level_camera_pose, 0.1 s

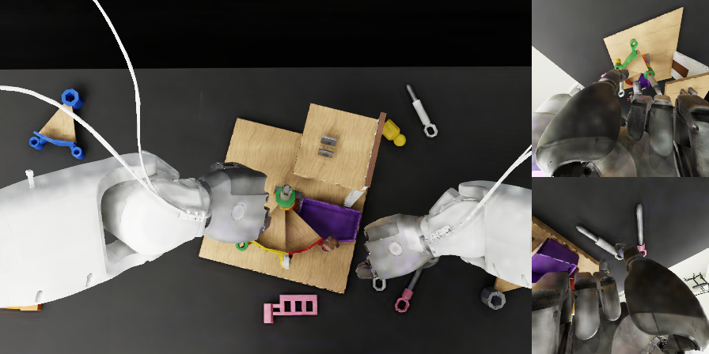R 196 997 59, 1 100 0, 100 -1 -3, 29, tips -49 -76 196, -46 -113 196, -26 -77 96, -8 -80 90, 10 -86 79. L -45 812 116, -8 97 23, 97 2 24, 18, tips -45 82 192, -43 107 191, -25 79 99, -6 81 93, 14 87 84. Camera 1030, 0 98 20, 100 0 0
R549749265501600500600499497029t500500500i500500500m500500500r500500500l500500500 L489703279492597523597502524018t500500500i500500500m500500500r500500500l500500500

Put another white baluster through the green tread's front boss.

R549750265500600500600500497027t500501500 L489703279492597523597502523020i500499500
